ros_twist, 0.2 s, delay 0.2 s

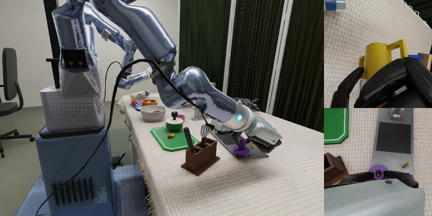R 457 -405 44, 1 58 -81, 100 -2 0, 17, tips -11 78 130, -9 119 136, -16 85 83, -34 84 78, -53 89 76. L 419 382 129, 50 35 -79, 75 27 60, 44, tips 21 63 129, 24 128 136, 23 85 77, 39 86 69, 57 92 62. Camera 102 -782 286, 27 92 -28, 96 -28 0

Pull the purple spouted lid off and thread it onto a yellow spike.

right_twist: {linear: {x: -0.002, y: -0.005, z: -0.003}, angular: {x: 0.00, y: 0.00, z: 0.00}}
right_gripper: {position: 0.037}
right_thumb: {thumb_x: 0.000, thumb_y: 0.000, thumb_z: 0.000}
right_index: {index_x: 0.000, index_y: 0.005, index_z: 0.002}
right_middle: {middle_x: 0.000, middle_y: 0.000, middle_z: 0.000}
right_ring: {ring_x: 0.000, ring_y: 0.000, ring_z: 0.000}
right_little: {little_x: 0.000, little_y: 0.000, little_z: 0.000}
left_twist: {linear: {x: 0.000, y: 0.000, z: 0.000}, angular: {x: 0.00, y: 0.00, z: 0.00}}
left_gripper: {position: 0.021}
left_thumb: {thumb_x: 0.000, thumb_y: 0.000, thumb_z: 0.000}
left_index: {index_x: 0.000, index_y: 0.000, index_z: 0.000}
left_middle: {middle_x: 0.000, middle_y: 0.000, middle_z: 0.000}
left_ring: {ring_x: 0.000, ring_y: 0.000, ring_z: 0.000}
left_little: {little_x: 0.000, little_y: 0.000, little_z: 0.000}
